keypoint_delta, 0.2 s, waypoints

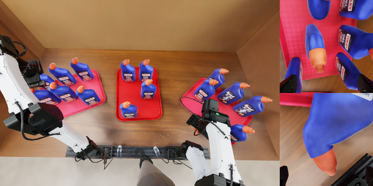R 339 717 116, 23 97 -1, 70 -17 -69, 90. L -468 532 321, -12 97 20, -36 -23 90, 72. Camera 811, 1 91 42, 100 -1 0

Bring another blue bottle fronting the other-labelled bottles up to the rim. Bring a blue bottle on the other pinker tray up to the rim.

R507497497508489534475515503 L500500500498499504502501496
